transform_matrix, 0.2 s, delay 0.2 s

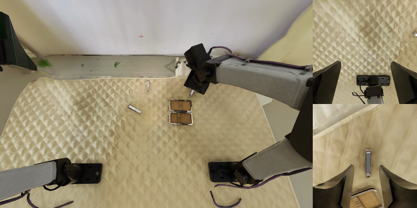R 364 -189 35, 44 -22 -87, -49 -87 -3, 43. L 276 359 308, 48 0 -88, 1 -100 0, 87. Camera 60 0 563, 39 -1 -92, -1 -100 1
right matrix: 0.753 -0.492 0.438 0.364 -0.440 -0.870 -0.222 -0.189 0.490 -0.025 -0.871 0.035; gripper: 0.043
left matrix: 0.880 0.006 0.475 0.276 0.008 -1.000 -0.001 0.359 0.475 0.005 -0.880 0.308; gripper: 0.087

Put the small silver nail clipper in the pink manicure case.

right matrix: 0.747 -0.507 0.430 0.362 -0.441 -0.862 -0.252 -0.192 0.498 -0.001 -0.867 0.029; gripper: 0.042
